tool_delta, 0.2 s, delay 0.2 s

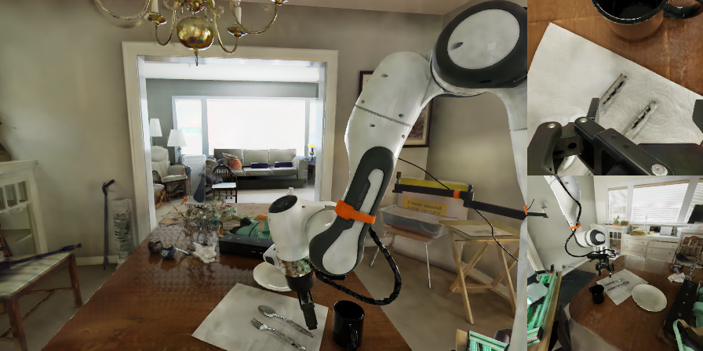R 128 489 612, 25 95 19, 5 18 -98, 88. Camera 592, 0 18 98, 100 -1 0

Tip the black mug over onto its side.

R547506493519519445501
